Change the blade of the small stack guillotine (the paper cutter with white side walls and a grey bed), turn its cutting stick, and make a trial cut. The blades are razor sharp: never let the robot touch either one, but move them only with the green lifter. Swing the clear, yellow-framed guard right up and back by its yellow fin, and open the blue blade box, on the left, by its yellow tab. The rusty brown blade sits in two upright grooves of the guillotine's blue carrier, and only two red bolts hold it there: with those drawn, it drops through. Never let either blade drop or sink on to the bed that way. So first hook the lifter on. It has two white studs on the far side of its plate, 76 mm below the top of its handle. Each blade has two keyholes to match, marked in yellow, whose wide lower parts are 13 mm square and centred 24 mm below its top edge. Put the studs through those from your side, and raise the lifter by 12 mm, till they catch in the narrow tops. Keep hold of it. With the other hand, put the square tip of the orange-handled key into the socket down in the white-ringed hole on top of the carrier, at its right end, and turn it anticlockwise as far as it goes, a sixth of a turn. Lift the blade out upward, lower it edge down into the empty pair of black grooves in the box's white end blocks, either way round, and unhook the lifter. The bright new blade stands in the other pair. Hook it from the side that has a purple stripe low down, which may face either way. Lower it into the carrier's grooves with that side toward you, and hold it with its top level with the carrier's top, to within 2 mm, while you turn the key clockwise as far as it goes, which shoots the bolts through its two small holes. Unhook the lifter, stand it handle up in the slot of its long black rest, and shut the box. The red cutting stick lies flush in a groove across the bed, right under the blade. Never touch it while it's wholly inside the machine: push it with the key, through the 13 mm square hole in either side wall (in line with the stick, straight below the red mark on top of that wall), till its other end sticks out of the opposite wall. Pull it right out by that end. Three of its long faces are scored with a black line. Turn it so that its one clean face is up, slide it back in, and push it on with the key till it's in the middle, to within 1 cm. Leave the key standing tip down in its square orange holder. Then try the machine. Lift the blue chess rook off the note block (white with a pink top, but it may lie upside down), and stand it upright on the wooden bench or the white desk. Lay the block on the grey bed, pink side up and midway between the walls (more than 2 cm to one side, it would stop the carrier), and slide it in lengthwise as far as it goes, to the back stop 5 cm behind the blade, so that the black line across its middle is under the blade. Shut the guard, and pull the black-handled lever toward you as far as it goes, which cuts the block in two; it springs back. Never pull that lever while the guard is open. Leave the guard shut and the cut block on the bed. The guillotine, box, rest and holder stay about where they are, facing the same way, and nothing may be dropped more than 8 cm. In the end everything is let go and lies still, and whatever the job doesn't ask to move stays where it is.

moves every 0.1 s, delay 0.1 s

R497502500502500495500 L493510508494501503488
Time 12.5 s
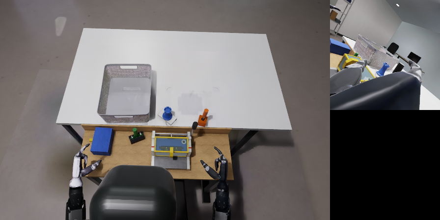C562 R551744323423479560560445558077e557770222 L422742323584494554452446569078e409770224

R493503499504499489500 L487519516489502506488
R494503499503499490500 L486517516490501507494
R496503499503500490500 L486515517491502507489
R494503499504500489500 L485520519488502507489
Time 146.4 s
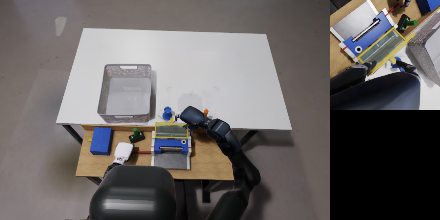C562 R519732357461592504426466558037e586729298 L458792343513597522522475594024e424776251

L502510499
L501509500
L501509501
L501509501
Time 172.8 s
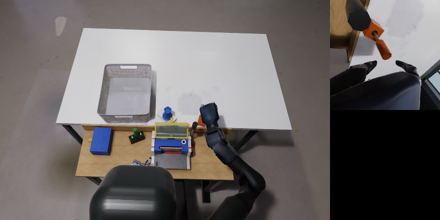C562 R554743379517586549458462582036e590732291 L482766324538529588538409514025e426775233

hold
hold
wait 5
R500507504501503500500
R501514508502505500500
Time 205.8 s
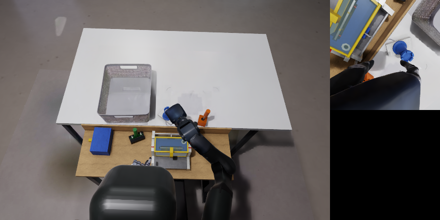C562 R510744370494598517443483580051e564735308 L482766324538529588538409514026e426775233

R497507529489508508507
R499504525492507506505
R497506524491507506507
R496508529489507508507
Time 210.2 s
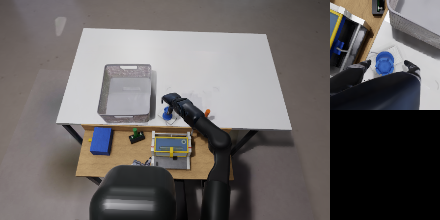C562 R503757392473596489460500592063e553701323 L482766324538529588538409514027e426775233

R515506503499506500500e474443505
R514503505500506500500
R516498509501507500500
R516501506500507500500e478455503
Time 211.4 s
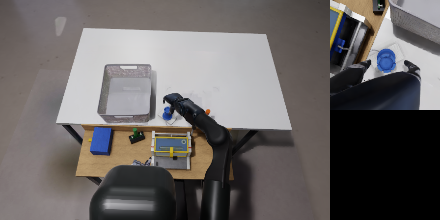C562 R504757392473595487460501592063e550691325 L482766324538529588538409514027e426775233

R519502508501508500500e492482500
R518500509502508499500
R518497511502508499500
R519498510502509499500
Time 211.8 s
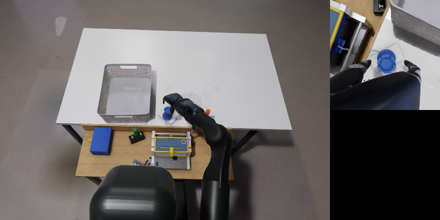C562 R504757392472595488461500592064e548688325 L482766324538529588538409514027e426775233

R517501507501507499500
R511501504500505500500
R507501502499503500500
R504501501
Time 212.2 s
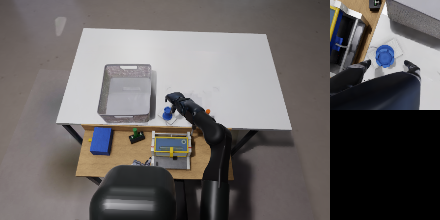C562 R507757393473596490465500594064e548686325 L482766324538529588538409514027e426775233

R503501500
R502501499
hold
hold
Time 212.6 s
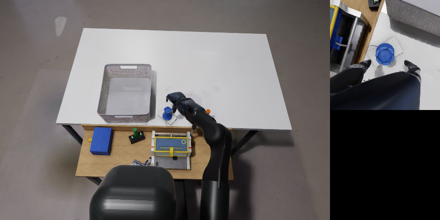C562 R508757393473596490466500594064e548686325 L482766324538529588538409514027e426775233

hold
R498510499
R496518499
R495520497
R494521495
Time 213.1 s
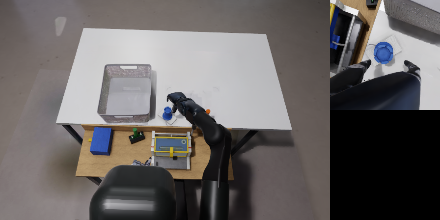C562 R508759394472596491467499595064e547688325 L482766324538529588538409514027e426775233

R493518495
R494515496
R496510497
R497506498
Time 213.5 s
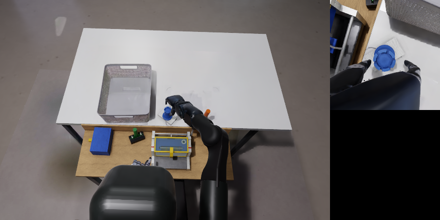C562 R506764393472595490467500594064e546691325 L482766324538529588538409514027e426775233

R498504499
R498503499500500500475
R499502498500500500475
R498502498500499500487
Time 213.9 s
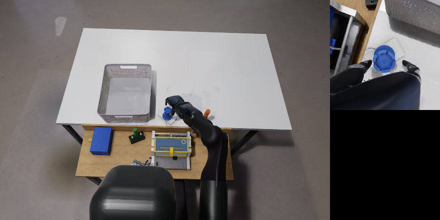C562 R506765393472595491467500595052e546692325 L482766324538529588538409514027e426775233

hold
hold
hold
R500500500500500500460
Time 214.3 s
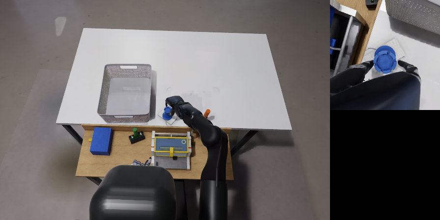C562 R506766393472596490467500594045e546692325 L482766324538529588538409514027e426775233

R500500500500500500460
R500500500500500500467
R500500500500500500467
R500500500500500500467
R500493500
R500486500
R500488500
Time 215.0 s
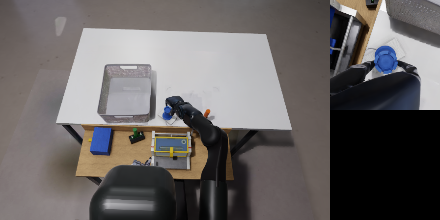C562 R505765392472596490467500594038e546692325 L482766324538529588538409514027e426775233

R501491502e498490500
R503496502
R501497502
R499496501
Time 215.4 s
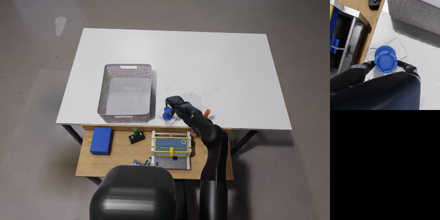C562 R506764392473596489467501594038e545690325 L482766324538529588538409514027e426775233

R499497501
R500497502
hold
hold
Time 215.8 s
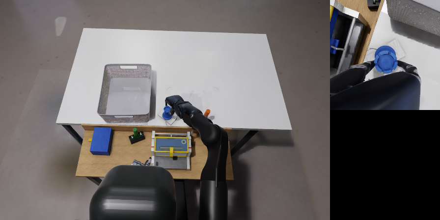C562 R506763392473596490466501594038e545689325 L482766324538529588538409514027e426775233

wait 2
R514499505500505500490
R527498511500511500490
R533497513500513500490
R536499514500513500490
R538502514500514500490
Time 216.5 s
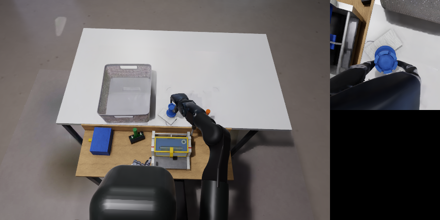C562 R514761397471595494479499598038e548689325 L482766324538529588538409514027e426775233

R532504511500511499490
R530504510499511499490
R528504509499511500490e499504500
R527504509500510500490e498504500
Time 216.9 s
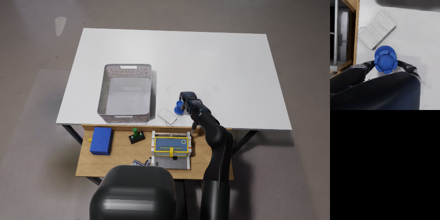C562 R525762400470595498493500600038e550691325 L482766324538529588538409514027e426775233

R517502508501506499490
R509505505500503500490
R507511502499502500490
R505515500499502500490
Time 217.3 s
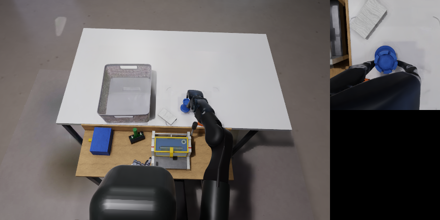C562 R533762404470595502503499600039e550693325 L482766324538529588538409514027e426775233

R503514499
R502512499499501500490
R502509499
R501509498
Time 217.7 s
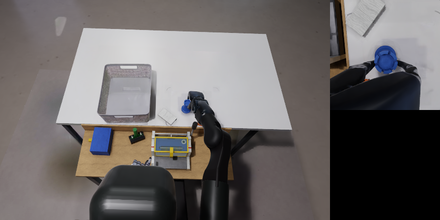C562 R534766404470595502504499600039e549696325 L482766324538529588538409514027e426775233

R500510498
R499510498
R499508498
R499505498
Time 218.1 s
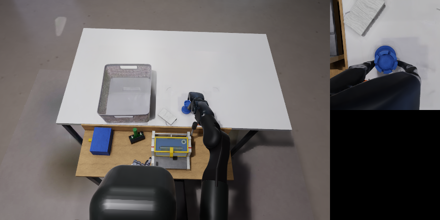C562 R534768404470595502505499600039e549698325 L482766324538529588538409514027e426775233

R499503499
R500502499
R500503498
R500503498
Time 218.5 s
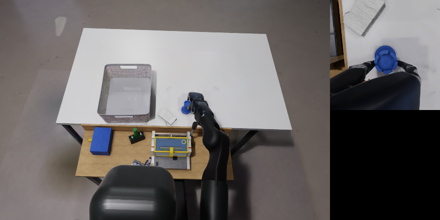C562 R534768404470595502505499600039e549698325 L482766324538529588538409514027e426775233

R500502499
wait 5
R500501500
R500501500500500499515
R500501500500500499515
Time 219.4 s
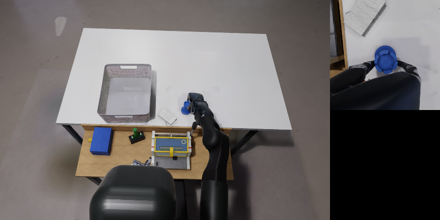C562 R534769404470595502505500600039e549699325 L482766324538529588538409514027e426775233

R500501500500500500511
hold
hold
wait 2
R500500500500500500520
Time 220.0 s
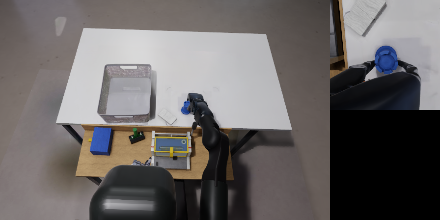C562 R534769403470595501505500600041e548699325 L482766324538529588538409514027e426775233

R500500500500500500520
R500500500500500500512
hold
hold
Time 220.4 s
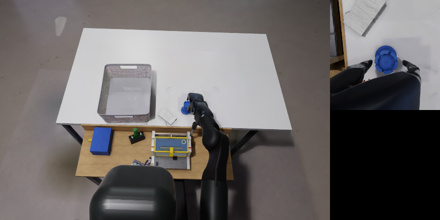C562 R534769403470595501505500600058e548699325 L482766324538529588538409514027e426775233

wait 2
R501485500
R502470499
R488467498503502506505
R478470498506506512505
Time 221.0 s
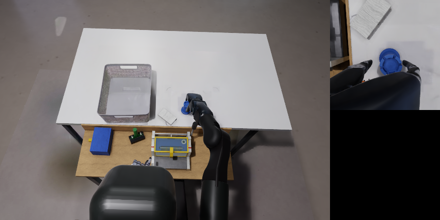C562 R531766402469595500504501600059e549695325 L482766324538529588538409514027e426775233

R481483496504504509500
R480492491503505509505e500484499
R472493489505508513505e497486500
R479494492504504508500
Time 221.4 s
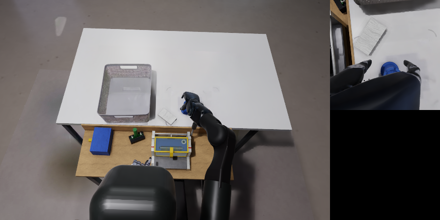C562 R523760400455589510514496599062e552688324 L482766324538529588538409514027e426775233

R479496491502506508505
R479500490503511511505
R480509484501514510506e491499501
R485516482499515509505e486501502
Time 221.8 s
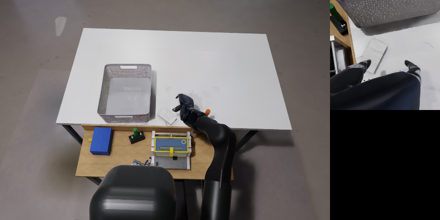C562 R514759397445581521528494596065e551687324 L482766324538529588538409514027e426775233

R489519482499515505507
R487520481498515504506
R493525483497513501505
R497526486497508500500e481509502
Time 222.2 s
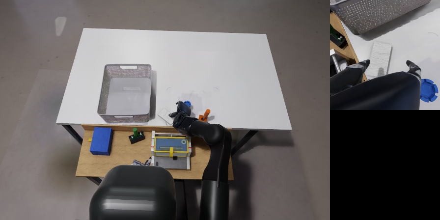C562 R512765392445577534550498587070e547689325 L482766324538529588538409514027e426775233

R498522490498506500500e480505501
R494511495500503500500
R491507498
R496508500
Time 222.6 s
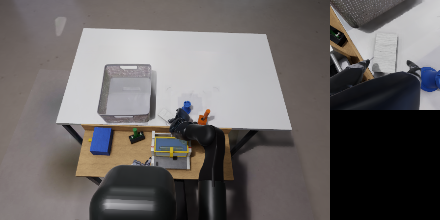C562 R511773388448578535556501583070e542692326 L482766324538529588538409514027e426775233

R499508501e490504500
R498509500e489504500
R495507500
R494507500
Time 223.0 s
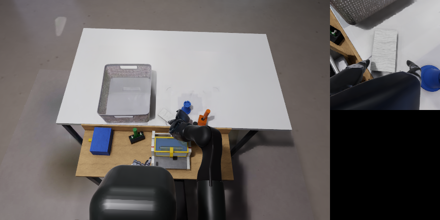C562 R512776388449578536557500582070e540694326 L482766324538529588538409514027e426775233

R497506500
R499504499
hold
hold
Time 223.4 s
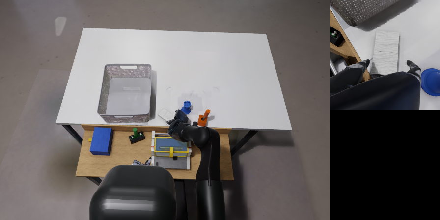C562 R511778388448578536557500582070e539695326 L482766324538529588538409514027e426775233

hold
R499505500501502499500
R498508500502504498500
R497511498502504497500
R496511497502503498500
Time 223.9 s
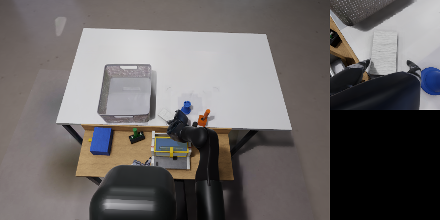C562 R511779388451578539560498580070e537697326 L482766324538529588538409514027e426775233

R496507498
R498507498500502499500
R500507500
R499507500
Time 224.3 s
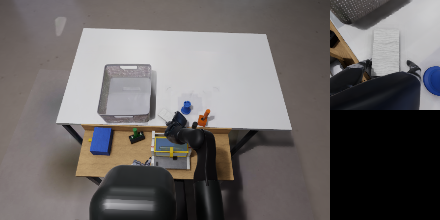C562 R510782388453578542562496578071e535700325 L482766324538529588538409514027e426775233

R500506499
R500503499
R501502499
R501502499
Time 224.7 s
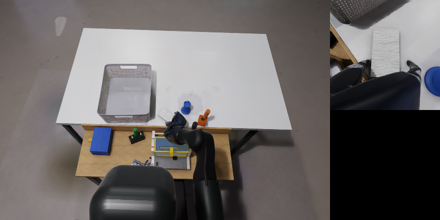C562 R509783388453578542562495578071e534702325 L482766324538529588538409514027e426775233

R501502499
R501502499
R501502498
R501502498
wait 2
R501503500
R501505500
R500506498
R500505497
R500505497500500500483
R500505497500500500483
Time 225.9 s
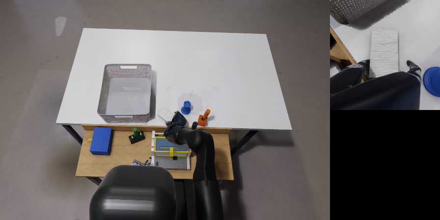C562 R510783389453577543563495578070e534702325 L482766324538529588538409514027e426775233

R500505497499500500492
R501504497
R501504497
R501504497
R501504498499500499460
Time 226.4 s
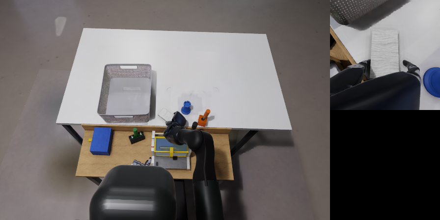C562 R509783389453577544563494578061e534703325 L482766324538529588538409514027e426775233

R501504498499500499460
R501503498499500499460
R501504497499500500460
R501504497499500500460
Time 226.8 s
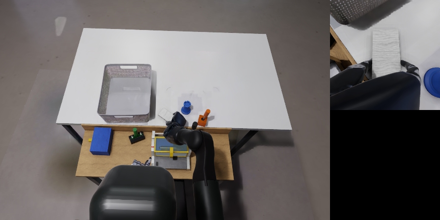C562 R509783389453577543563494578053e534702325 L482766324538529588538409514027e426775233

R501498498
R502492499
R501487498
R500483500
R500485504
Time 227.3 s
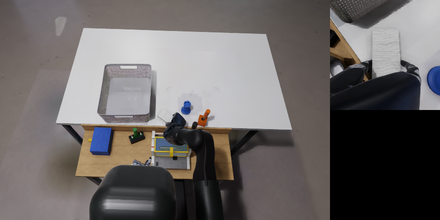C562 R509783386454579541562496578053e534701325 L482766324538529588538409514027e426775233

R500488506
R499490506
R499491505
R499492505
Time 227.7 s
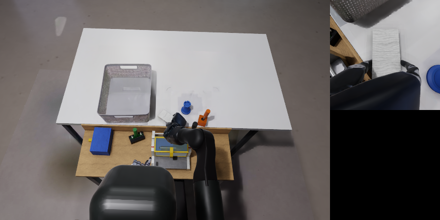C562 R509782386454579540562496579053e534699325 L482766324538529588538409514027e426775233

R499492505
R499494503
R500496502
R500498501
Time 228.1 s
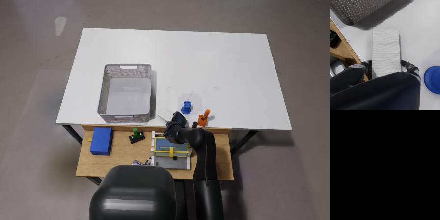C562 R509780387454578541562495578053e535699325 L482766324538529588538409514027e426775233

hold
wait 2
R499485500500498499490
R499470499500496499490
R500466502501496499490
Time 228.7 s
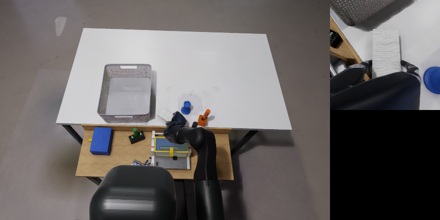C562 R509778386453579540561496579053e535696326 L482766324538529588538409514027e426775233

R501462503502494499490
R500461501502490498490
R499460500502489498490e506460496
R501458501502489498490e506459494
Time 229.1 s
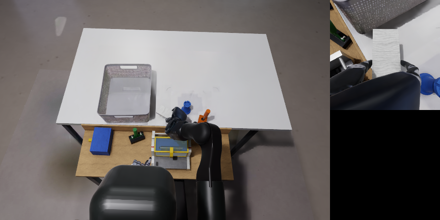C562 R508765386451579536552494585053e538684325 L482766324538529588538409514027e426775233

R498455500503488498490
R498456501503489498490
R499458495505489500490
R498460489506487502490
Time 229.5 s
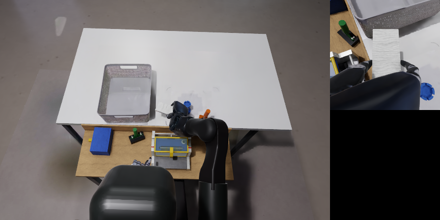C562 R507751385447580530538490592053e541671323 L482766324538529588538409514027e426775233

R500471489505490503490
R502482483507492507490e531495495
R500492474510492510490e537509498
R502505465510493513490 L491493501496506496507
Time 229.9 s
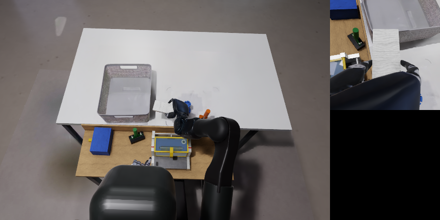C562 R502738378436570531522478595053e549666320 L482766324538529588538409514027e424775234

R506516463509495514490 L482486502491511492507
R504519468505496512490 L475483503490513493509
R504520475502497508490e536543499 L475481504491513493508
R502514481502498506490e551556492 L478482504491513493511
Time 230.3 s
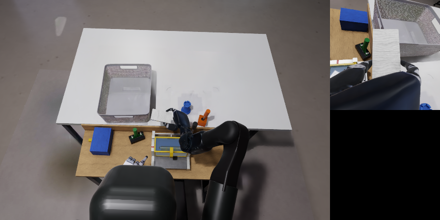C562 R501740368424556533518470594053e559675320 L477762324554536576530407522033e416774236

R510515485501500506490 L480482504491513493509
R518526480502501507490 L483482504490513493511e451484526
R512526474504499509490e544577475 L485482504490513493508e449481529
R511531467504498511490 L490484502491515495510
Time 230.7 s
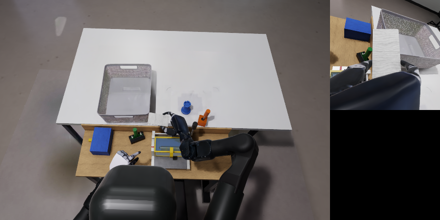C562 R498738362416542534516460590053e575695316 L469755326571538559522408533043e402771243

R509537463503497510490 L492483503491515494508
R504529462506497511490 L496482503490514493511
R501524463508498510490e513568460 L499482503490514493509e470478532
R499521462509500508490 L502482503491514493511e470476535
